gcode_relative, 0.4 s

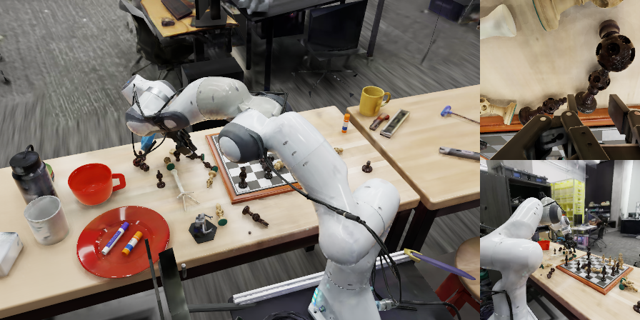R 628 262 40, -13 -51 -85, 98 -19 -3, 38. Camera -514 458 965, 73 -24 -64, -31 -95 0

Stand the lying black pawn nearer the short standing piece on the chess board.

G91 G1 X0.0 Y-0.3 Z-9.2 A-0.2 B-0.2 C0.1 S37.8
